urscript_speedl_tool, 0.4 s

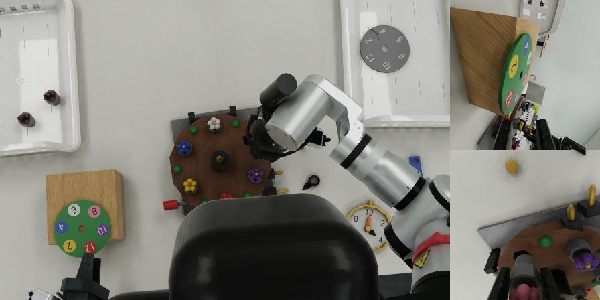R 73 1069 228, -22 97 2, -12 -1 -99, 32. L -263 1066 -28, 8 27 96, -18 -94 28, 23. Camera 1181, 0 98 19, 100 0 0

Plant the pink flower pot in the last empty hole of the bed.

speedl(in_tool([-0.023, -0.005, 0.010, -0.01, -0.03, -0.07]), a=5) # right
rq_move(255) # right
speedl(in_tool([0.092, -0.067, -0.050, -0.29, -0.06, 0.46]), a=5) # left
rq_move(189) # left
